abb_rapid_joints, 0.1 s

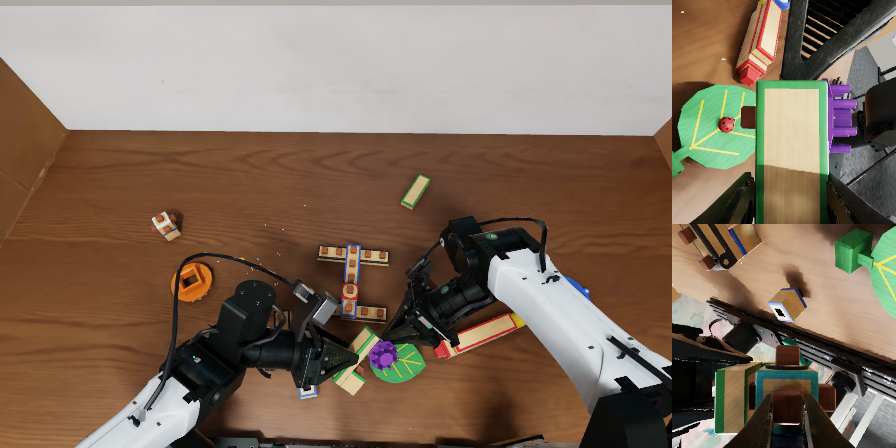R joints 15 91 61 -73 -51 22, 189 -70 149, -32 72 -62, -37 -69 -62, 13. L joints -33 60 24 -2 50 -21, 159 1 148, 3 -91 -41, -60 -35 72, 31. Camera 54 4 754, 49 3 -87, 3 -100 -2
T_ROB_R: MoveAbsJ [14.8,90.7,60.7,-72.7,-50.8,22.2], vmax, fine, tool0;
T_ROB_R: g_MoveTo 12.9;
T_ROB_L: MoveAbsJ [-33.0,60.3,24.0,-2.3,49.6,-21.1], vmax, fine, tool0;
T_ROB_L: g_MoveTo 31.3;

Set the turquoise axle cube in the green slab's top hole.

T_ROB_R: MoveAbsJ [14.6,90.6,60.9,-73.0,-52.1,22.2], vmax, fine, tool0;
T_ROB_R: g_MoveTo 0.0;
T_ROB_L: MoveAbsJ [-32.9,61.2,24.6,-2.4,51.0,-20.8], vmax, fine, tool0;
T_ROB_L: g_MoveTo 0.0;
